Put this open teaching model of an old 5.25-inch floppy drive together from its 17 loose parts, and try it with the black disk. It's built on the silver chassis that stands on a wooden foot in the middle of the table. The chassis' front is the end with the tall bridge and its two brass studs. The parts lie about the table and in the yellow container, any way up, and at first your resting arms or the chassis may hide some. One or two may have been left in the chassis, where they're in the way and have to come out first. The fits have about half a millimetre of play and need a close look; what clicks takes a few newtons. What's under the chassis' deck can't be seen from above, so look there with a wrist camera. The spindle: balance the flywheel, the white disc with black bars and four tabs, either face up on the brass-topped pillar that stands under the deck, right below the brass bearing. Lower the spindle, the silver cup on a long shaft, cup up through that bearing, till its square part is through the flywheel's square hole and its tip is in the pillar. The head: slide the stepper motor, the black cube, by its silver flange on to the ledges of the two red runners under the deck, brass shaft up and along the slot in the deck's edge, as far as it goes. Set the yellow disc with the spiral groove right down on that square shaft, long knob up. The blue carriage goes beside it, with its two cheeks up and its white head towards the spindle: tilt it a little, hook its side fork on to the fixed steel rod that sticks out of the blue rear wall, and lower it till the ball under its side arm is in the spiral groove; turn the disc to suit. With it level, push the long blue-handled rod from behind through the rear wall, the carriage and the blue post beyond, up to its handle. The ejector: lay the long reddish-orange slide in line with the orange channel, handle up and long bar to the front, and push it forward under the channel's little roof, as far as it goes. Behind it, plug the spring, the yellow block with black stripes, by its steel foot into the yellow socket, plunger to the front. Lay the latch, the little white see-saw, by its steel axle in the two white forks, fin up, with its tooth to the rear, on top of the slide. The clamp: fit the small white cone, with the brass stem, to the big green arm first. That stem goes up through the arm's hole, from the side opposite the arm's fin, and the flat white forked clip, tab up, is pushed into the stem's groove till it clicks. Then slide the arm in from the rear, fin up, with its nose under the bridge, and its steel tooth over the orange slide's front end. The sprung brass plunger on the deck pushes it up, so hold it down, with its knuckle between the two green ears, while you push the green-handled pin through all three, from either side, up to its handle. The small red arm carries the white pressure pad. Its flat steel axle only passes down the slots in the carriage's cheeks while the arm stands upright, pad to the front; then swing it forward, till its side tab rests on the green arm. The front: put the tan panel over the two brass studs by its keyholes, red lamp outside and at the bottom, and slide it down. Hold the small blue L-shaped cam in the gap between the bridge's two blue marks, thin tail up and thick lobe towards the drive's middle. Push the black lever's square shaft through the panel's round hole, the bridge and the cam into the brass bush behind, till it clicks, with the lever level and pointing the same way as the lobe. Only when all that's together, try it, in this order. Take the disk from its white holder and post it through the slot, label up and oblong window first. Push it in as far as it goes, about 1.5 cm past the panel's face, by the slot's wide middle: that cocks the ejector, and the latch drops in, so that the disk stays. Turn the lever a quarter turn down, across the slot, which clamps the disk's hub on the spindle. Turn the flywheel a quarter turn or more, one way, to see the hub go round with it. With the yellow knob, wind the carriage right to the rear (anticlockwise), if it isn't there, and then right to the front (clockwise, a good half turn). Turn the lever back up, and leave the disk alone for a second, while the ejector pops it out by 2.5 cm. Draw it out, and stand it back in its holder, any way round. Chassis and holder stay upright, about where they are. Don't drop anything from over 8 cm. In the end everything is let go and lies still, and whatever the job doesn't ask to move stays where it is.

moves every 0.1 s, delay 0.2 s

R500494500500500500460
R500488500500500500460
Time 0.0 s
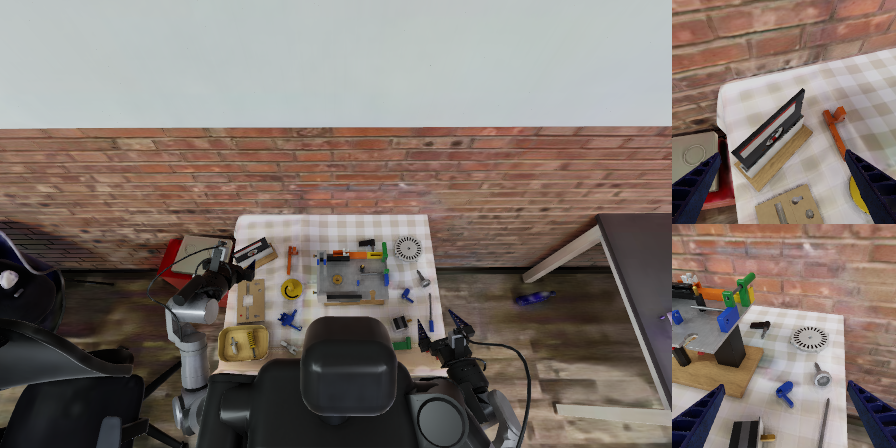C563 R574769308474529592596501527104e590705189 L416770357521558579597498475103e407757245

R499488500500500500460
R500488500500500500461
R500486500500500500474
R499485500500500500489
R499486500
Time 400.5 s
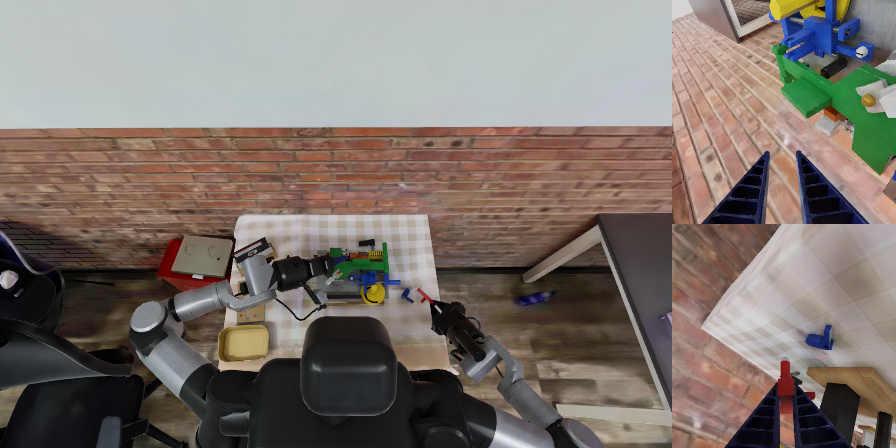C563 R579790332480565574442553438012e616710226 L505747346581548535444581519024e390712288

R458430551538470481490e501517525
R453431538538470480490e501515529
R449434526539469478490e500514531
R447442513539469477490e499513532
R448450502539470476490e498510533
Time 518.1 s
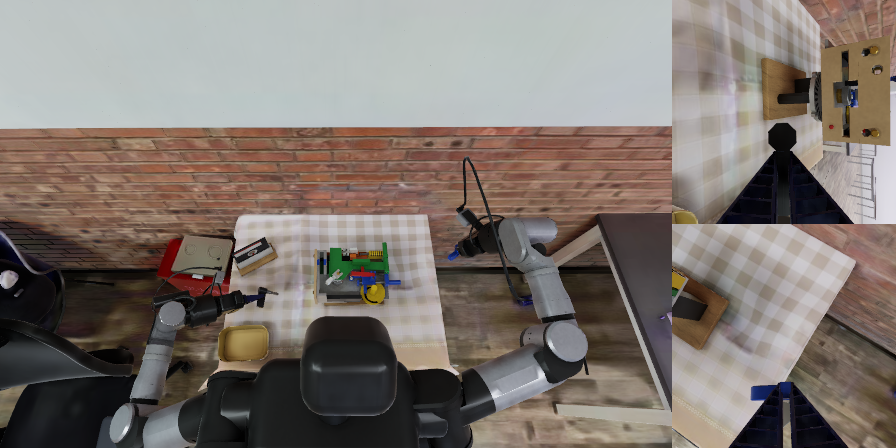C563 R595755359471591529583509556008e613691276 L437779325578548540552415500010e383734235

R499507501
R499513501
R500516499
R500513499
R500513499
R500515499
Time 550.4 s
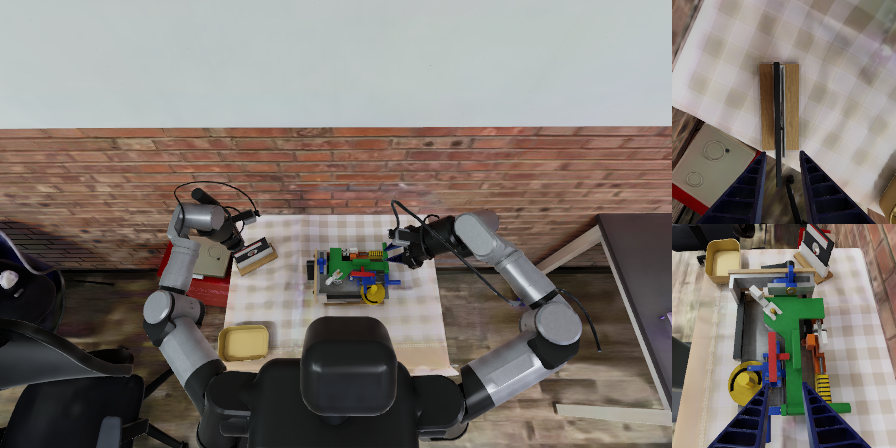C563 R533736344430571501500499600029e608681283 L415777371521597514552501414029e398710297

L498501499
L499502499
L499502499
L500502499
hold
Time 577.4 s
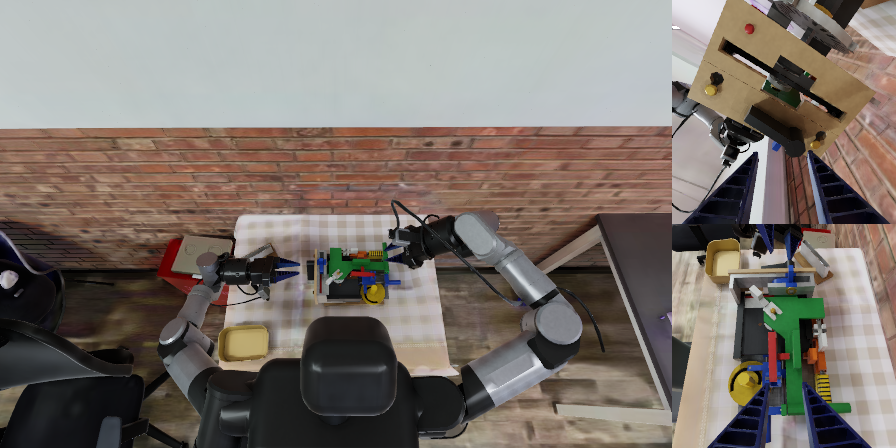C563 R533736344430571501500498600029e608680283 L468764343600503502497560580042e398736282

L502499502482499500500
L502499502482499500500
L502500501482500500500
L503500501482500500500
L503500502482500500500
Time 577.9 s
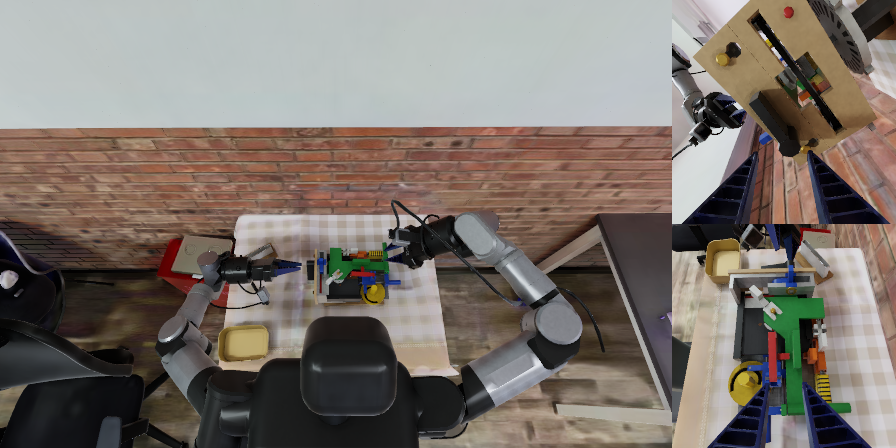C563 R533736344430571501500498600029e608680283 L470763344600502501497584554042e398735283

L502500502482500500500
L502500503482499500500e503504499
L501501503483499500500e503505499
L502499503483499498500
L502501503482499499500
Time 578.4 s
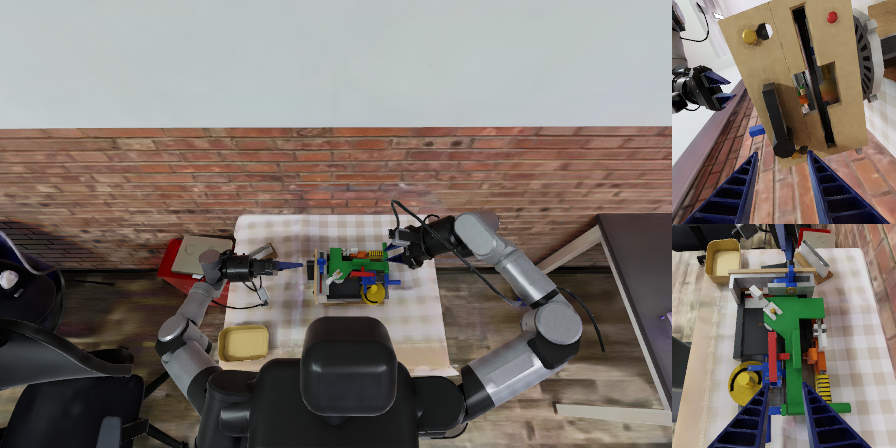C563 R533736344430571501500498600029e608680283 L471763346600502502498597523042e398734284

L503501503482500499500
L502501502490500500500
L501500501
L500500499
hold
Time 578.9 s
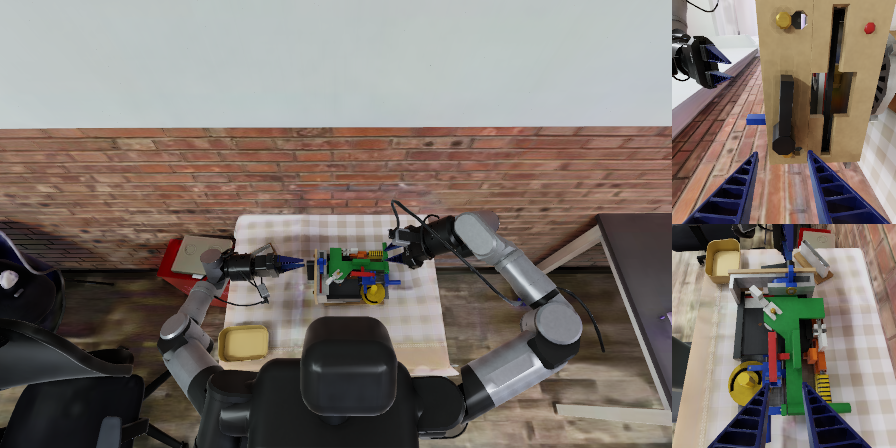C563 R533736344430571501500498600029e608680283 L472763347600500502500600501042e399734284

hold
L499502499
hold
hold
hold
hold
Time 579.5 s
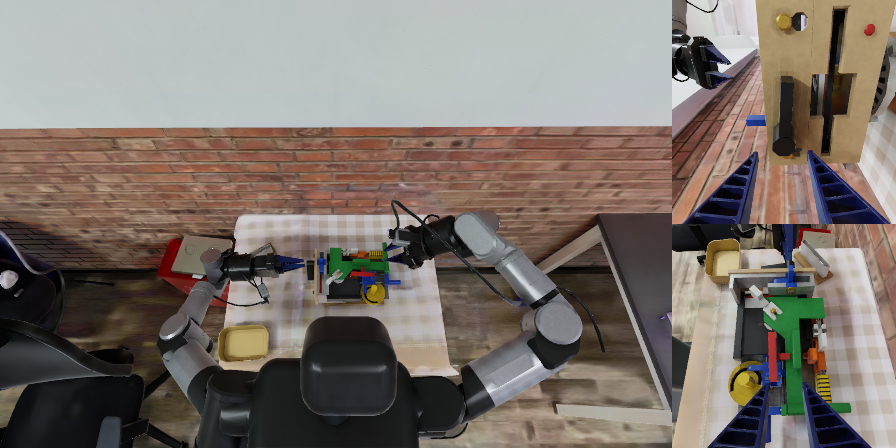C563 R533736344430571501500498600029e608680283 L472763347600501502499600500042e399735284

L506500500
L511501500499500499500
L509500499
L508500499
L508500500
L506500499
L505500499
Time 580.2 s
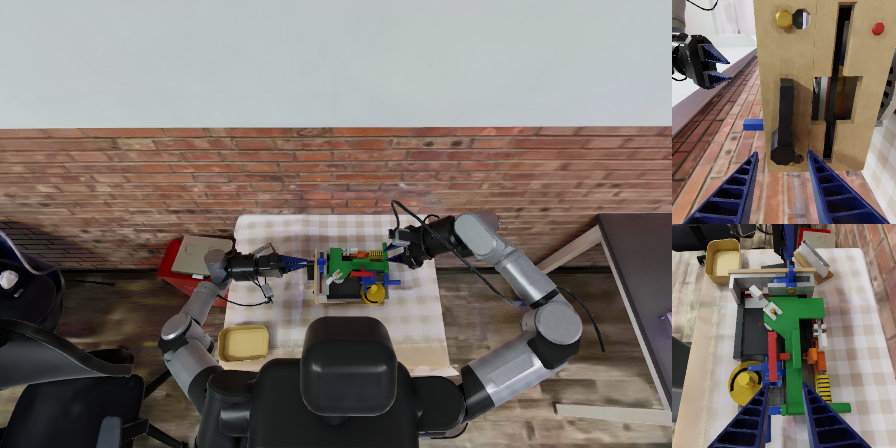C563 R533736344430571501500498600029e608680283 L475763347600500503500600500042e399735284

L506500499
L506500499
L505501499e505506499
L505501499e505506499
L505498500
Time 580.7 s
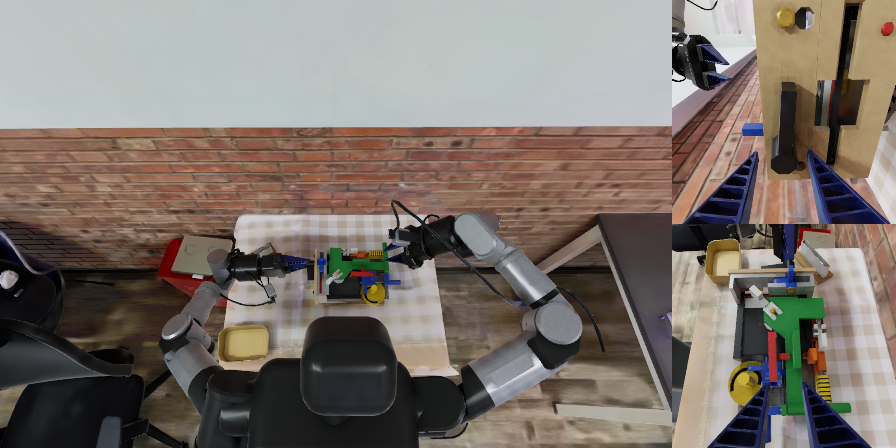C563 R533736344430571501500498600029e608680283 L477764347600501502499600499042e400736284

L505499500
L503499500500501500467
L502500500500501500467
L502499500500500500480
L502500500500500500490
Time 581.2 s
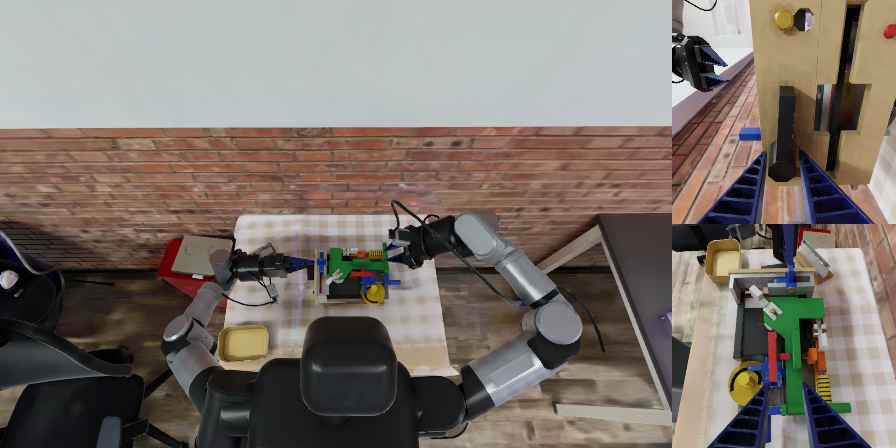C563 R533736344430571501500498600029e608680283 L478763347600500502500600499020e400737284

L502500500500500500490
L502500500500500500490
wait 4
L501500500505500500490
L501500500510500500490
L501500500514500500490
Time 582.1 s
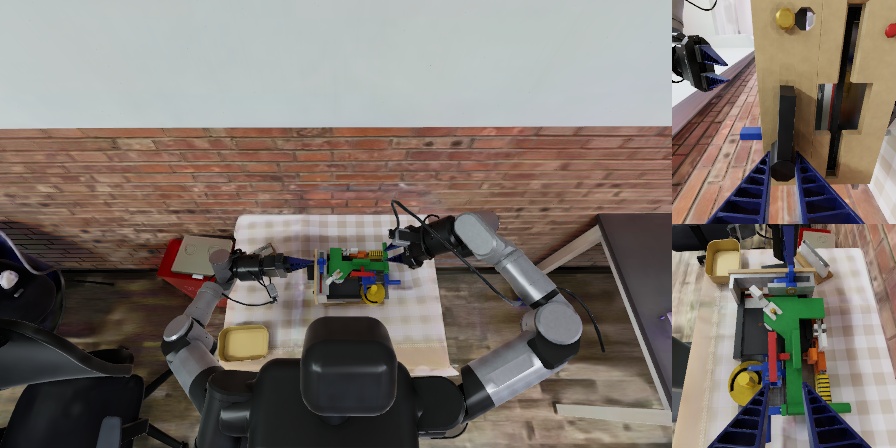C563 R533736344430571501500498600029e608680283 L479763347600500502500600503020e401737284

L501500500516500500490
L501500500517500499490
L501500500518500499490
L501500500518500500490
L501500500518500500490
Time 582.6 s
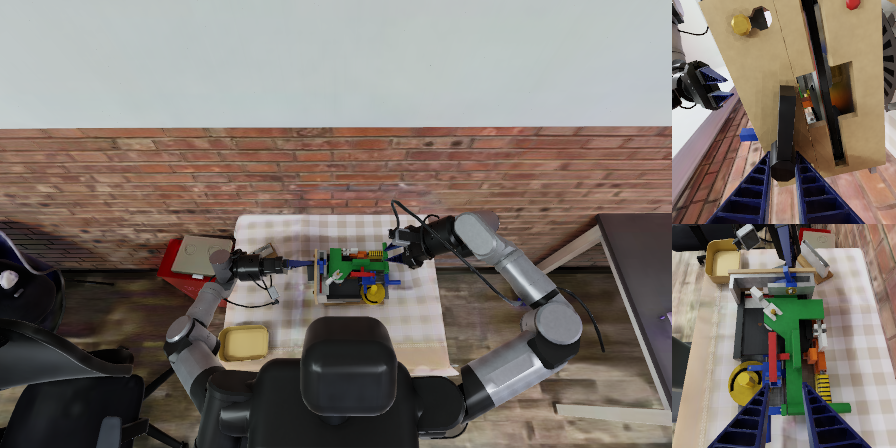C563 R533736344430571501500498600029e608680283 L479763347600500502499594533020e402739284

L501500500518500499490
L501500500518500499490
L501500500518500500490
L502500500518501500490
L502500500518501500490
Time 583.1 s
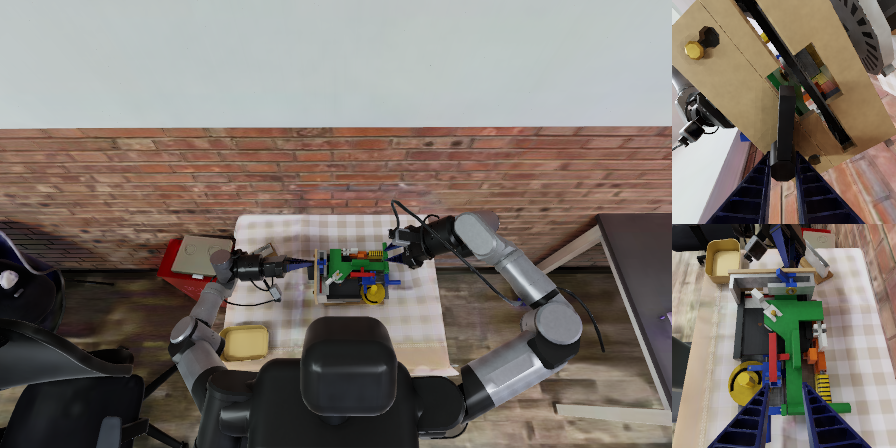C563 R533736344430571501500498600029e608680283 L479763347600499502499577564020e405740284

L502500500518500500490
L502500500518500500490
L502500500518500500490
L502500500518500500490
L502500500518501500490
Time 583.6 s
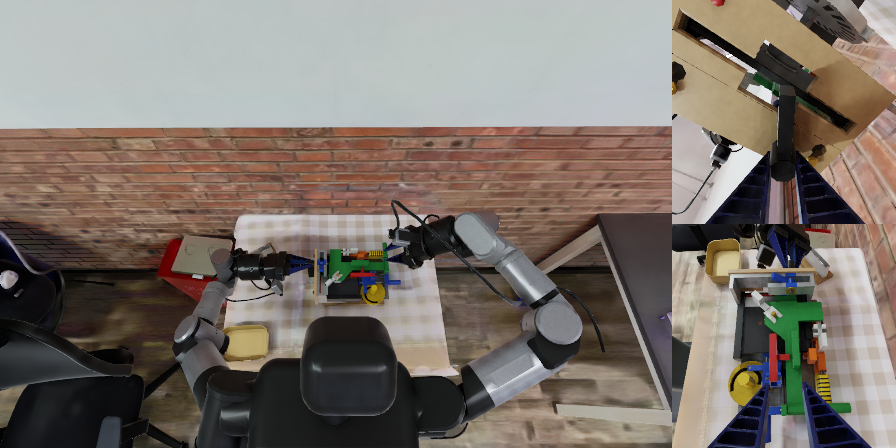C563 R533736344430571501500498600029e608680283 L479763347600499502499551586020e407741285

L502500500518501500490
L502500500518500500490
L502500500518500500490
L502500500517500500490
L502500500516501500490
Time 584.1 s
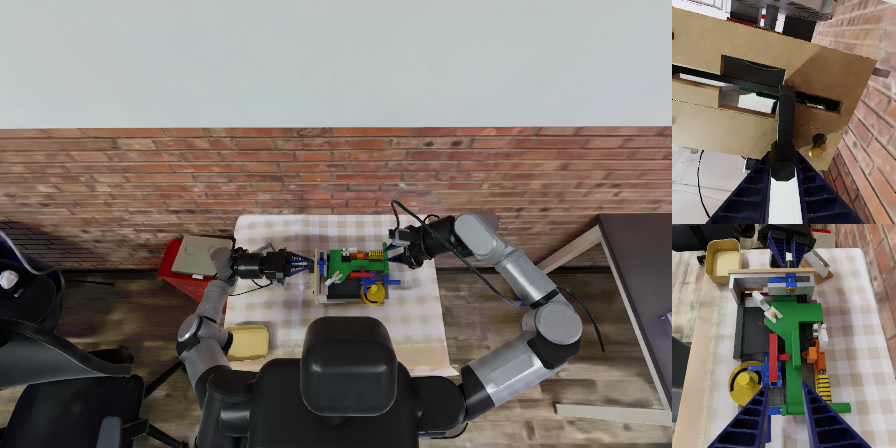C563 R533736344430571501500498600029e608680283 L479763347600500502498518598020e409741287

L502500500515501500490e508502503
L502500500512500500490
L502500500510500499490
L502500500505500500490
hold
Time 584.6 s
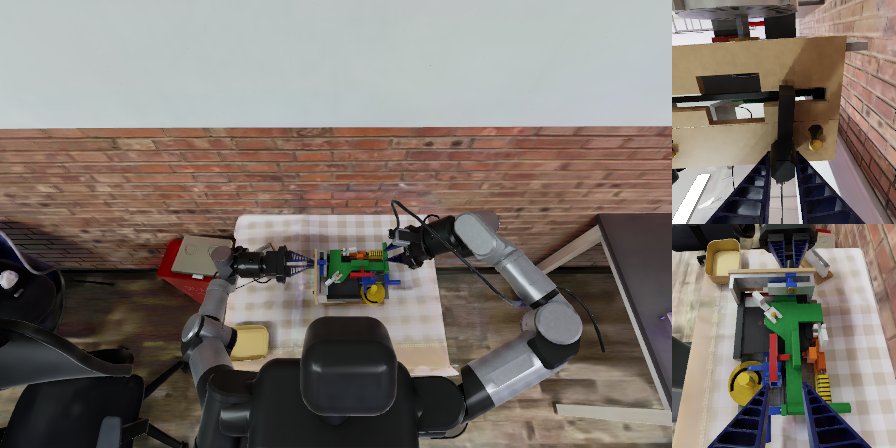C563 R533736344430571501500498600029e608680283 L479763347600499501499493600020e411742288

hold
hold
hold
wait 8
L502500500500500500514
L502500500500500500514
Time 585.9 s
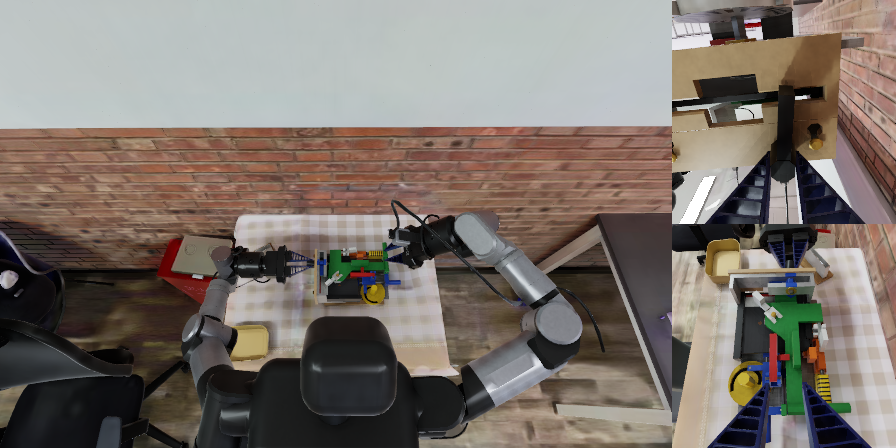C563 R533736344430571501500498600029e608680283 L479763347600500501499492600020e411742288

L501500500500501500509
hold
hold
hold
hold
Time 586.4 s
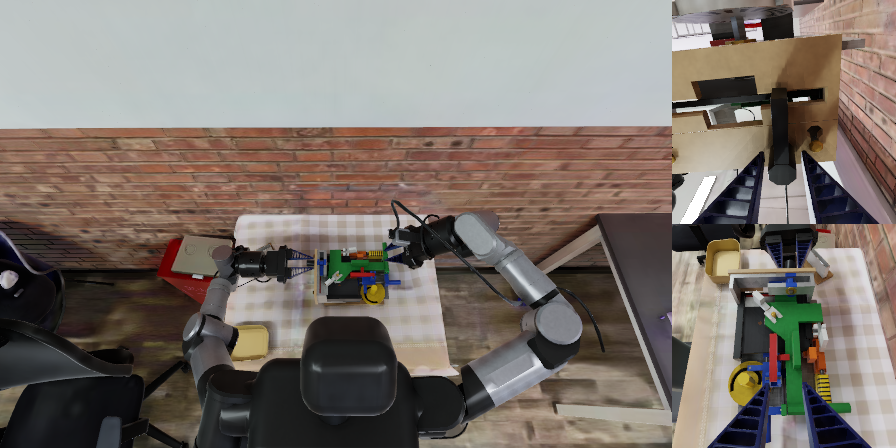C563 R533736344430571501500498600029e608680283 L479763347600500501499492600032e411742288

hold
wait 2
L491499500
L481500500
L479501503498499500485
L482501504496498500485
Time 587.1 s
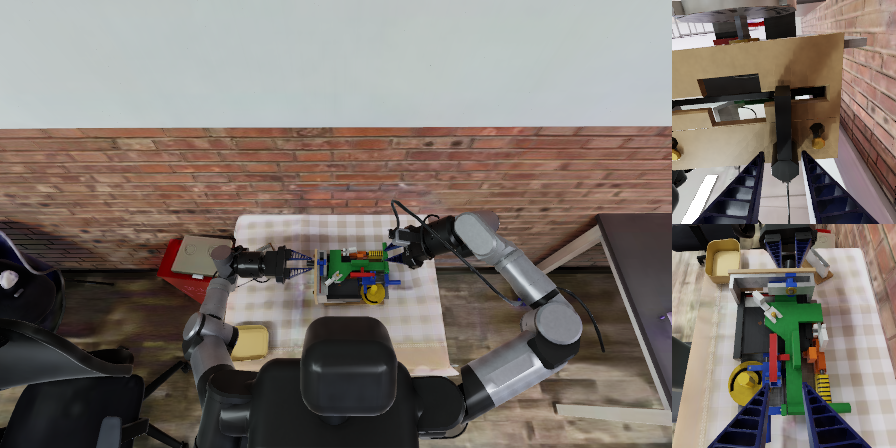C563 R533736344430571501500498600029e608680283 L476764347600500500500492600032e411741289

L488503504490498500492
L492506504485498501500
L495508502483498501500
L495510501482498500500
L495512499482498500500
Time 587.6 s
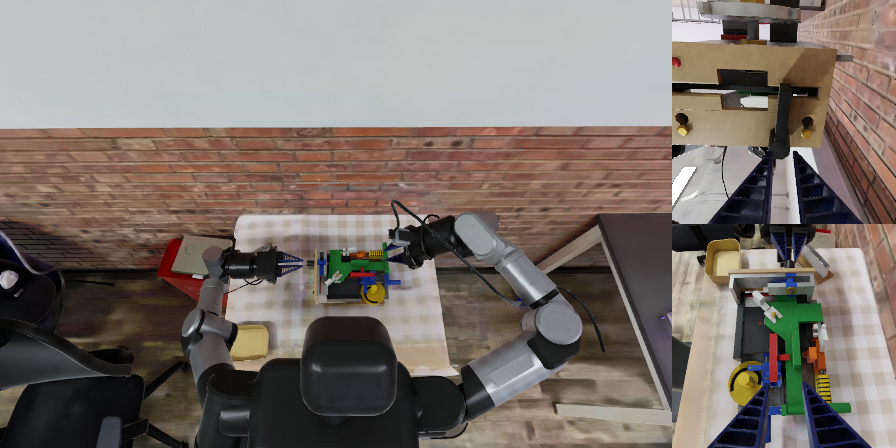C563 R533736344430571501500498600029e608680283 L471765348600500502498513599018e411739290

L498512498482498500500
L499513496483498499500
L499514495482497499500
L500515495482497499500
L500514493483498499500
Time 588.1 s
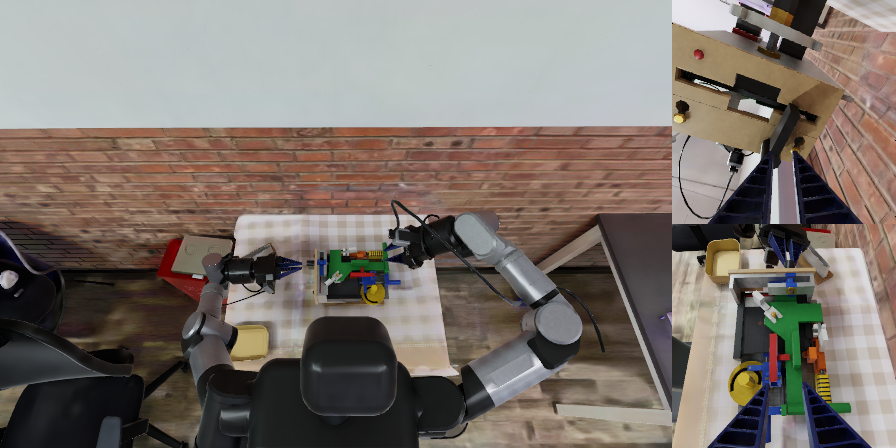C563 R533736344430571501500498600029e608680283 L470772347600500507494546589018e411742288

L501514495482498499500
L502514493482498499500
L504514494482497499500
L504515493483497499500
L504514494483497498500
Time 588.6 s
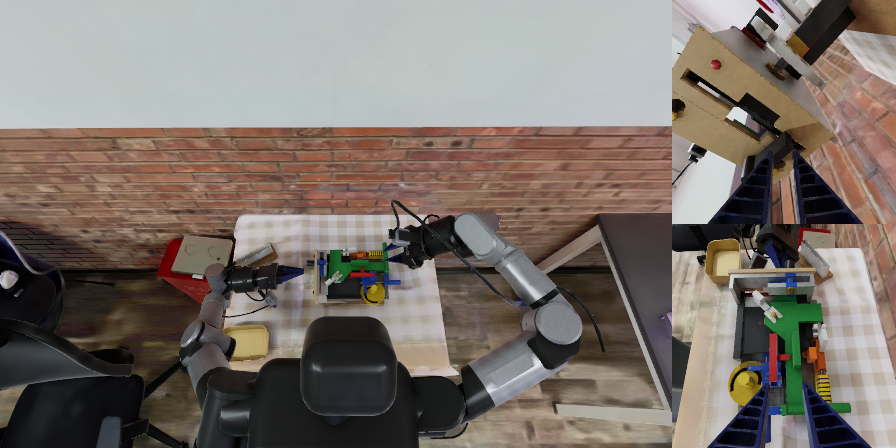C563 R533736344430571501500498600029e608680283 L471779344599500511493573568018e409746282

L505513494482497498500
L507513495482497498500
L507512495483497498500
L508512497483497497500
L509511498483497497500
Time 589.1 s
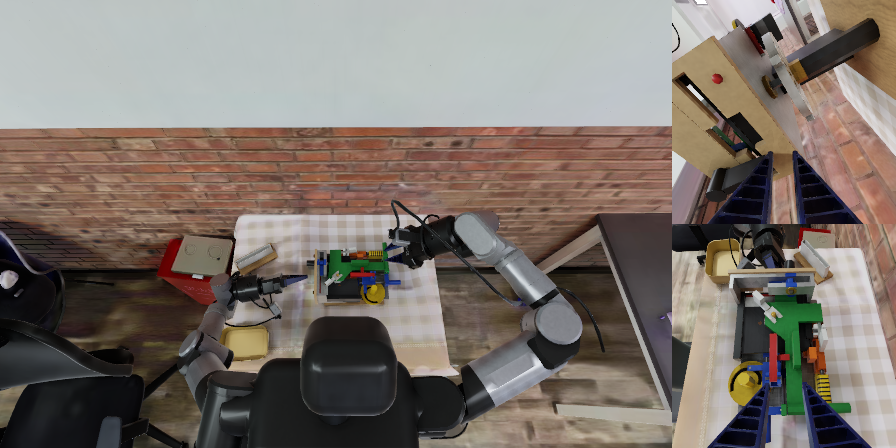C563 R533736344430571501500498600029e608680283 L474785342599500517493591541018e408749276

L509510500483497497500
L508507500486498497500
L507505501490498498500
L505504502492498499500
L504503501492498499500
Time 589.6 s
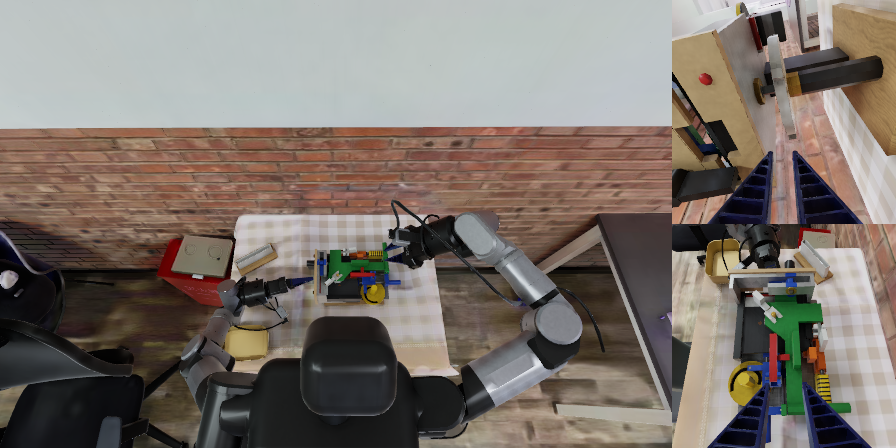C563 R533736344430571501500498600029e608680283 L478790343598500521497599515018e409751273

L504503502493498498500
L504503502493499498500
L505503502493499499500
L503501502496499500500
hold
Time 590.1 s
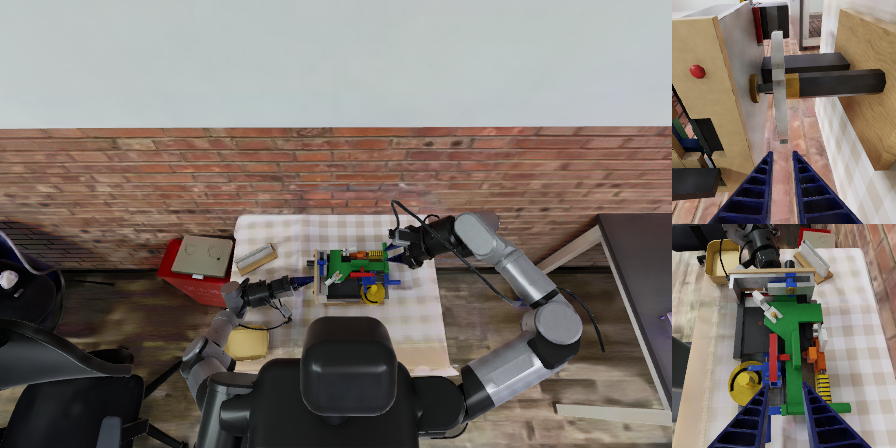C563 R533736344430571501500498600029e608680283 L481791344597500524499600501018e410752272

L498501500
L498501500
hold
hold
hold
hold
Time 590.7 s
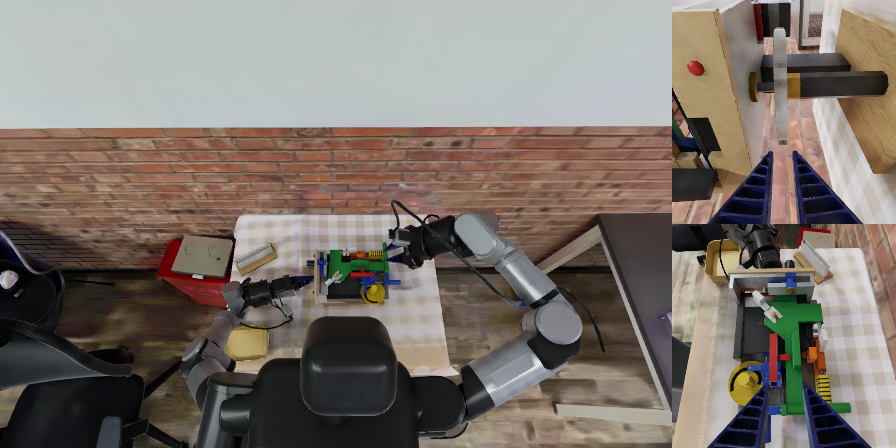C563 R533736344430571501500498600029e608680283 L481791344597501524499600500018e410752272

hold
L506500502
L510500503
L513499502
L509499501
L507499501
L507499502
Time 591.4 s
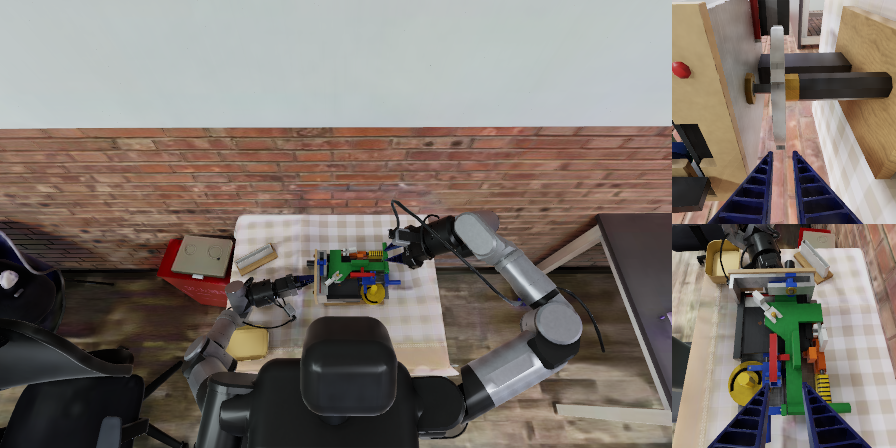C563 R533736344430571501500498600029e608680283 L484792345597501525499600500018e411752273

L508498502
L507499501
L507499501
L508499501
L506499501501500499494
